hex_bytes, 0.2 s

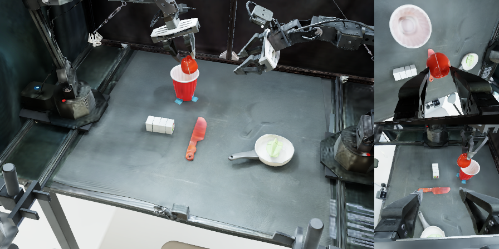R 143 617 848, -78 60 20, 25 0 97, 67. L -3 710 1000, 37 92 -7, 91 -38 -16, 37. Camera 931, 0 71 70, 100 0 0

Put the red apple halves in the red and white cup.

80080080080080080000D91E7988609B580B77DFFF
